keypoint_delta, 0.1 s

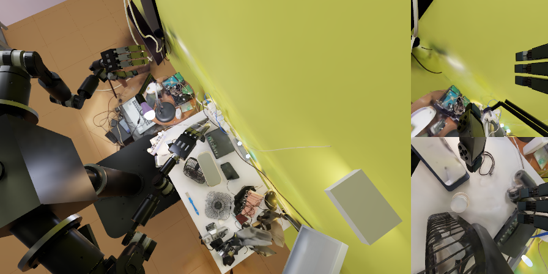R -141 1207 255, -6 97 -22, -94 -13 -33, 114, tips -112 -42 144, -163 -174 123, -136 -194 126, -109 -213 122. L -386 982 670, 65 63 42, 54 -78 33, 114, tips -112 42 144, -161 174 130, -136 196 129, -109 216 121. Camera 1278, 0 97 26, 100 0 0

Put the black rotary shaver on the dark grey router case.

R505492503501500501501501501t500500500i500500501m500500500r500500500 L501498500t500500500i500500500m501499500r501499500
